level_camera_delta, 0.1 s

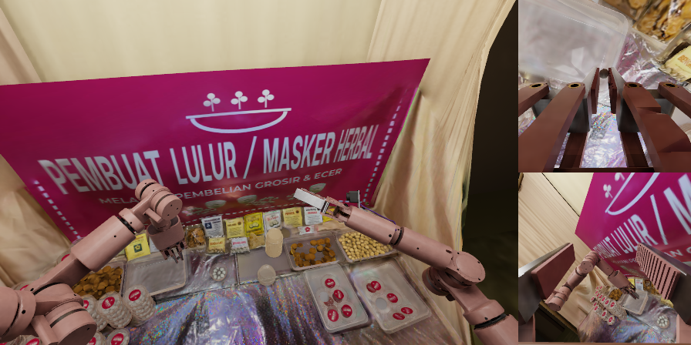R 91 379 392, -88 -13 46, 28 65 71, 68. L -266 731 452, -1 100 8, 83 -4 56, 10. Base. Camera 833, 0 63 77, 100 0 0

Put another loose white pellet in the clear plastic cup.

R500500500500500500501 L576532489511535499496 B500500500
